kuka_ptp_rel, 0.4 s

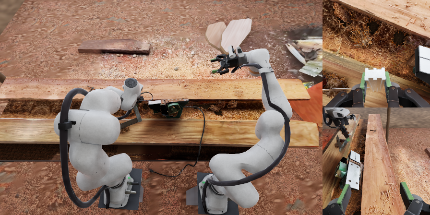R joints -52 77 79 -62 -4 96 -90, 725 -266 305, -4 93 -36, 100 5 1, 85. L joints 26 4 -32 -145 17 154 -47, 488 250 121, 13 8 -99, 46 -89 -1, 29. Camera -125 41 1246, 48 1 -88, 6 -100 1

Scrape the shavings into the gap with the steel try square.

R: GRIP(85.3)
L: PTP_REL {A1 -0.31, A2 7.68, A3 3.05, A4 10.33, A5 3.36, A6 -3.39, A7 1.11}
L: GRIP(0.0)
